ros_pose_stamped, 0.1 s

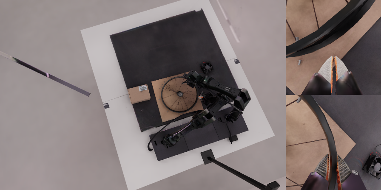R 412 -66 105, 40 1 -92, 60 -75 26, 14. L 242 -124 40, 44 32 -84, 63 -78 3, 5. Camera 196 416 1303, 18 -6 -98, -33 -94 0
right_pose: {position: {x: 0.4119, y: -0.0664, z: 0.1054}, orientation: {x: 0.916, y: 0.344, z: 0.193, w: 0.069}}
right_gripper: {position: 0.0138}
left_pose: {position: {x: 0.2419, y: -0.1242, z: 0.0398}, orientation: {x: -0.903, y: -0.322, z: -0.274, w: 0.081}}
left_gripper: {position: 0.0046}

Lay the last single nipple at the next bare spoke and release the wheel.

right_pose: {position: {x: 0.4129, y: -0.0639, z: 0.1063}, orientation: {x: 0.916, y: 0.345, z: 0.194, w: 0.066}}
right_gripper: {position: 0.0094}
left_pose: {position: {x: 0.2426, y: -0.1176, z: 0.0160}, orientation: {x: -0.903, y: -0.318, z: -0.271, w: 0.105}}
left_gripper: {position: 0.0000}
